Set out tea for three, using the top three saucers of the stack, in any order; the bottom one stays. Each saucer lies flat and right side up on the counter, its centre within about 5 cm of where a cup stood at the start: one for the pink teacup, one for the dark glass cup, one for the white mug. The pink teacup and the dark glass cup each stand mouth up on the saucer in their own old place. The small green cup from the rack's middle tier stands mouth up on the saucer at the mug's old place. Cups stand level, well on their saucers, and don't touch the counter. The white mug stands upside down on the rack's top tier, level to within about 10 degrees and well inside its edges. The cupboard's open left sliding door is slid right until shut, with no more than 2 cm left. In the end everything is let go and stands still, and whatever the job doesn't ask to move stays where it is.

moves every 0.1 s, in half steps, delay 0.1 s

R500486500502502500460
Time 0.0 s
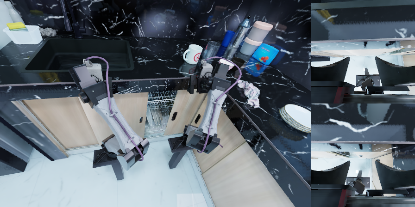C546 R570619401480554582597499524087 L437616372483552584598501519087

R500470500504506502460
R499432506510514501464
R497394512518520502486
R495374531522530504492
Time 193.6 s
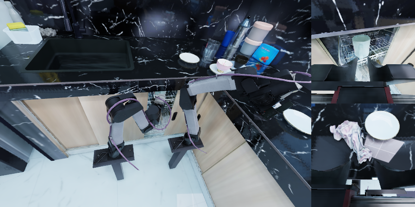C546 R631597345585549520524498403082 L519649406518484597598502482033

hold
R504496500500496498500
R506494501502492496500
R513484507505480489500
R519480510507470485500
R530482517508458483500
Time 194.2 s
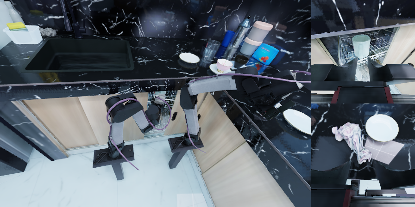C546 R632596345586546524528498404082 L519649406518484597598502482033

R532486525508450483500
R535496531507450485500
R533502529505456487500
R527506528503466490500
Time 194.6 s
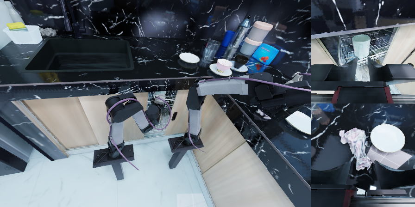C546 R639596346580540544548501412082 L519649406518484597598502482033

R518506524501476492500
R514508523499482494500
R516514517502488496500
R517522514502490500500
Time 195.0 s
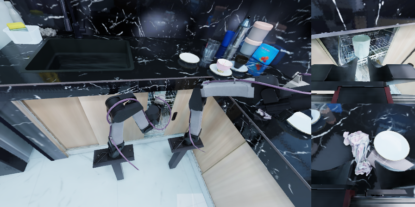C546 R642595349577536552557498418082 L519649406518484597598502482033

R511528513504492504500
R509526511505496506500
R509526511505496506500
R507522509505498506500
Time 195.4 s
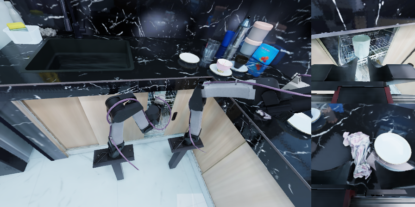C546 R644597350576536555560497420082 L519649406518484597598502482033

R503520508505500506500
R501518506505500506495
R499516506505500506495
R499514506502500504490
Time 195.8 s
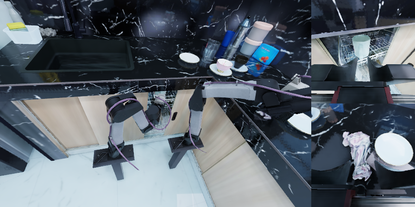C546 R644598350575536555560497420080 L519649406518484597598502482033

R499514506502500504490
R498510504502500504490
R498506502502502502490
R500502502500502502490
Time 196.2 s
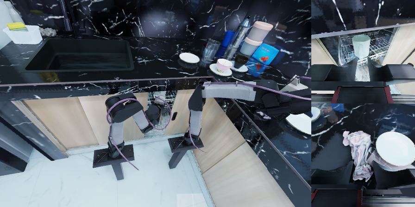C546 R644599351575536556560499420066 L519649406518484597598502482033

R500502500500500502490
R502502498500500500490
R502500498498500500490
R502500498500500500490
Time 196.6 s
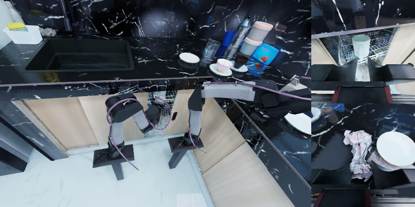C546 R644600351574536556560500420057 L519649406518484597598502482033

R502500498500500500495
R502500498500500500495
R502500498500500500495
R502500498500500500505
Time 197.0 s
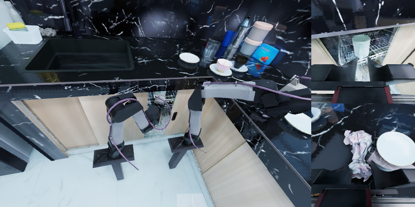C546 R644600351574536556560500420057 L519649406518484597598502482033

hold
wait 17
R496498502
R497496506500498500500
R493492515500494500500
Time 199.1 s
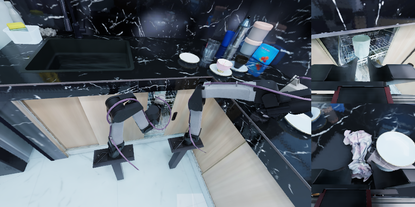C546 R644600351574536556561500420056 L519649406518484597598502482033

R490488521500490500500
R487490531500482500500
R486490540500476498500
R486490547499472494500
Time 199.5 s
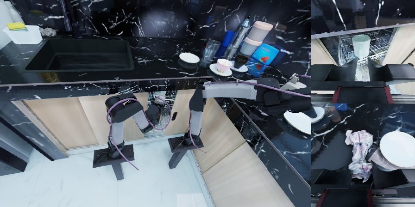C546 R642599354571538560564502423055 L519649406518484597598502482033

R483488552499468492500
R481490552499468492500
R484488546499472490500
R489490537499476490500
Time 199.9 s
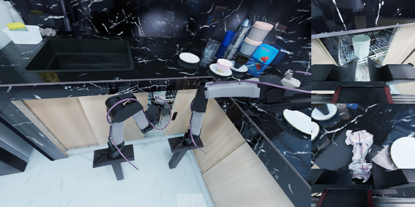C546 R640599360562539568573503431055 L519649406518484597598502482033

R489490533501480492500
R491492529501482494500
R490492527501484494500
R492492527501484494500
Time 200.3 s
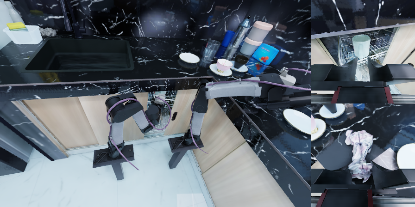C546 R638599365556538574579501439055 L519649406518484597598502482033

R492492523502486496500
R492492523504488496500
R494492521504488496500
R494494519504490496500
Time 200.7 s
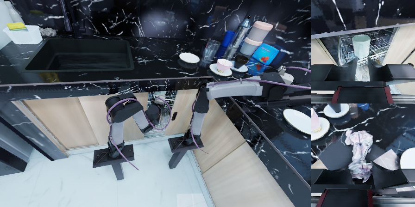C546 R637598367552538576582500443055 L519649406518484597598502482033

R495494514504492496500
R497494510504494498500
R497494510504494498500
R497494510504494498500
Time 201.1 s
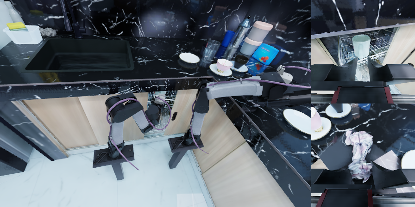C546 R637598368551538577583500445055 L519649406518484597598502482033

R497494510504494498500
R497494508
R496496504
hold
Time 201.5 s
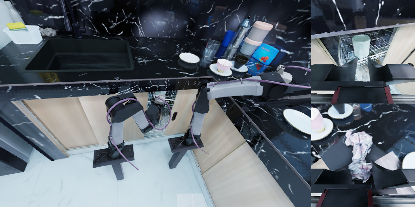C546 R637598369550537579585500447055 L519649406518484597598502482033

hold
R500500500500500500505
hold
hold
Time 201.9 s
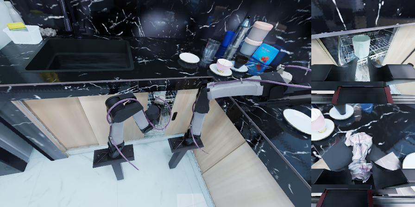C546 R637597369549536579585500447055 L519649406518484597598502482033

R500504500498502500490
R500506500
R500508498
R500512498
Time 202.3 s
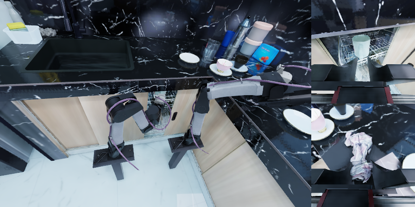C546 R637597370549536579585499448054 L519649406518484597598502482033

R500512498500502502534
R498512498500502502539
R496512498500502504524
R496510498
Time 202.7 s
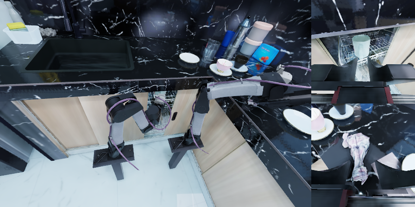C546 R637598369549536579585499448086 L519649406518484597598502482033

R496510498
R498508498
R498504498
R500494498500502500500
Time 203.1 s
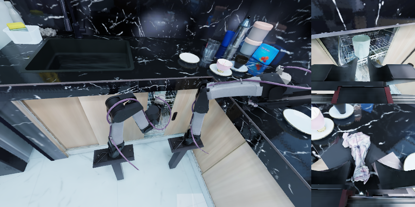C546 R637599370549536580585500448086 L519649406518484597598502482033

R500488498502504498500
R500468498504506498500
R498450500508508495500
R494428505509512493500
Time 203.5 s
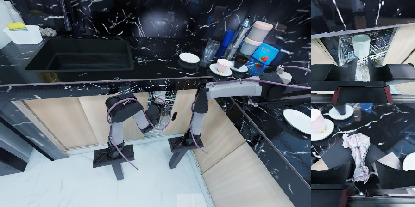C546 R637597370550535579585499447086 L519649406518484597598502482033

R491416507513516491500
R475410514515522493500
R458406522520526494500
R458424520518524498500
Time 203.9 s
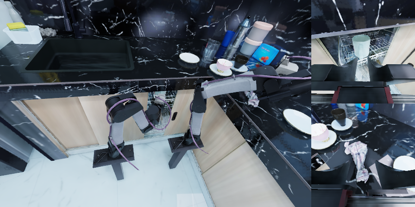C546 R636585371559527576580495440086 L519649406518484597598502482033

R465444515514522505500
R488474505511516509500
R506488495505514508500
R511496493503510506500
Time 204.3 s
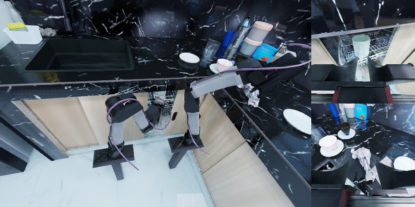C546 R630577374564520574576497435086 L519649406518484597598502482033

R511498493500508504500
R511496493498506502500
R509496493498506500500
R506496495
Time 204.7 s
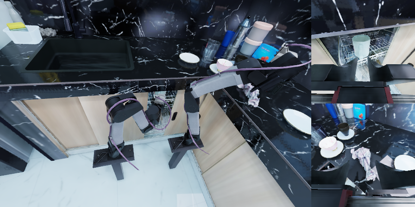C546 R630576374566521572574499433086 L519649406518484597598502482033

R504498498
R504500498
hold
hold
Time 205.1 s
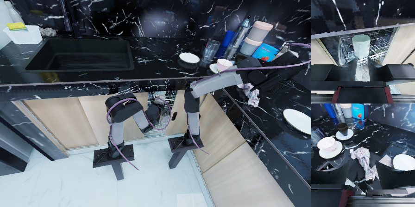C546 R630576373567521571573499432086 L519649406518484597598502482033

hold
L501506494496504498486
L503514486490508499486
L507528467480516496492
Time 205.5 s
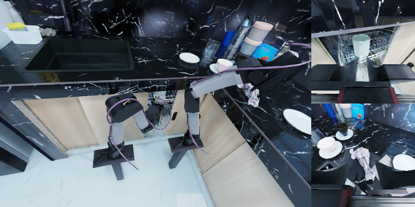C546 R630576373567521571573499431086 L519651406519486597598503482024

L511532449473524488500
L518540438468528481500
L522548438464528475500
L527560445459526472500
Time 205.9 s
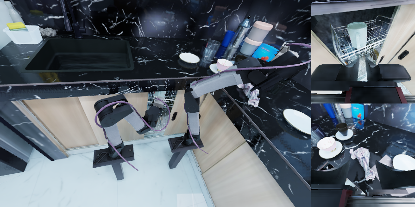C546 R630576373567521571573499431086 L520658399528503596596502472020

L532568451459522470500
L529550463469516473500
L530560473469510473500
L528576479466506475500
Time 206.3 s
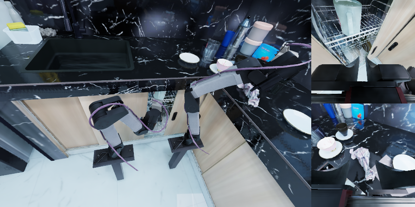C546 R631576373567521571573499431086 L523667393538516591592486464020

L524582482466506479500
L528576493469498473500
L530576503473494468500
L525576508475490472500
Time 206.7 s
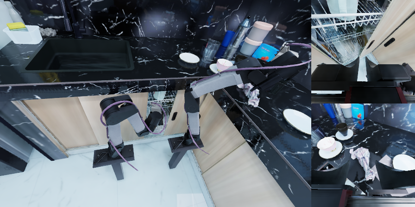C546 R631576373567521571573499431086 L527680391542526587589471465020

L528568519477484468500
L535558533480478462500
L529546533485478467500
L524546540489472465500
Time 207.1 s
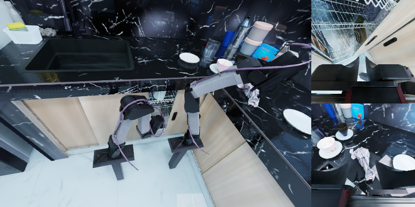C546 R631576373567521571573499431086 L533692392541531586586456475020

L525542554492466461500
L524550568494460458500
L517546571496460460500
L507526556499466468500
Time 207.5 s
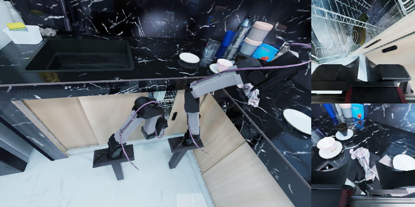C546 R631576373567521571573499431086 L539701399535527590579440488020

L499518552500472474500
L497512551502474476500
L497514551500476480500
L494516543501480484500
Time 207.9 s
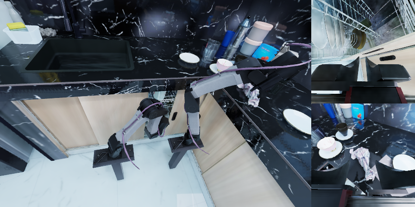C546 R631576373567521571573499431086 L542704407528523593571429497020

L495512537501482486500
L490514527499486490500
L490512525501488492500
L490510525501488492500
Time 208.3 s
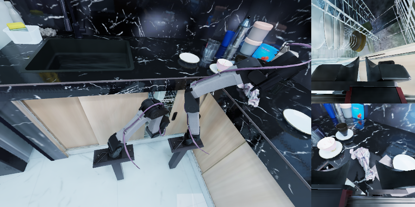C546 R630576373567521571573499432086 L543705411524522595566425500020

L490512527501488492500
L490510527501488492500
L492510525501488494500
L490508519500490496500
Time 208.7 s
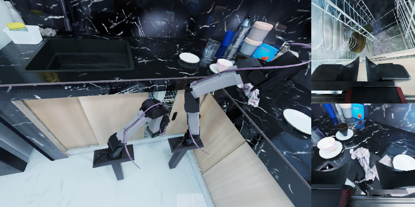C546 R630576374567521571573499432086 L543706414522520595563423502020

L489508513500492498500
L487508511500492498500
L489508509500492500500
L489510509500492500500
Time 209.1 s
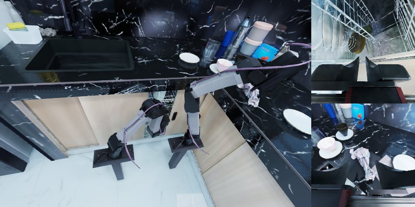C546 R630576374567521571573499432086 L543706414521520596562422502020

L489508509500494500500
L491508507
L492506505
L496502502
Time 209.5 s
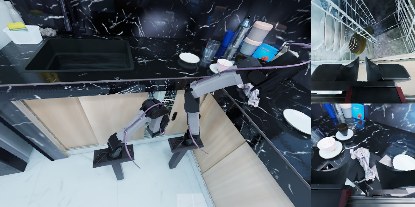C546 R630576374567521571573499432086 L542707415519520596562422504020

hold
hold
hold
L501498508500500496505
L501500514499500494505
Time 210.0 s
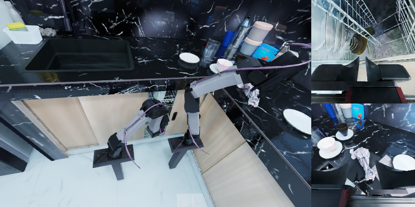C546 R630576374567521571573499432086 L542707416518520596562422504021

L503502528499500486500
L503506536498500482500
L506508542496502478500
L508508541496504476500
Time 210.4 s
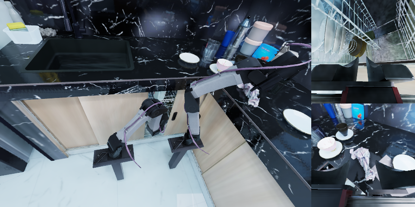C546 R630576374567521571573499432086 L541708420516519597558419506024

L514506541496504476500
L512508547496506474500
L511508555494506474515
L512510561494506474515
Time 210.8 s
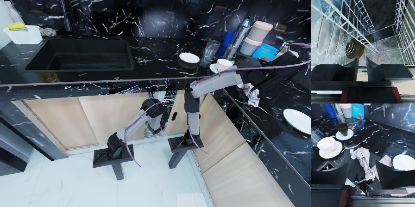C546 R630576374567521571573499432086 L542708426514516598550413507027

L506510544494506482509
L522508518497508488500
L531508507495508492500
L529508511495506494500
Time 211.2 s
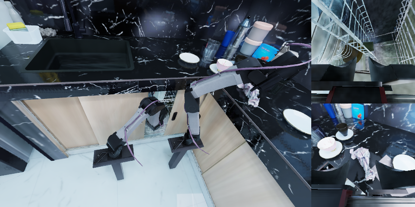C546 R630576374567521571573499432086 L541708436513516598541409509039

L523506506497506494500
L518506504498506496540
L514510505498504498540
L515508511498502496530
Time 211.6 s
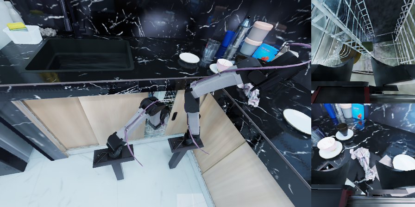C546 R630576374567521571573499432086 L543708438514516598538408510067

L513508511498502496508
L509508509
L507508507
L506508503
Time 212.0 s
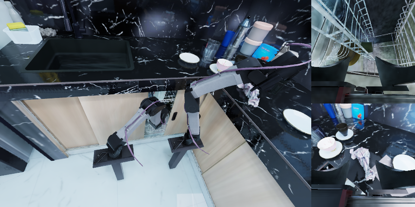C546 R630576374567521571573499432086 L545709440513515598536407510086

L508508501
L508510497
L508510497
L508510497
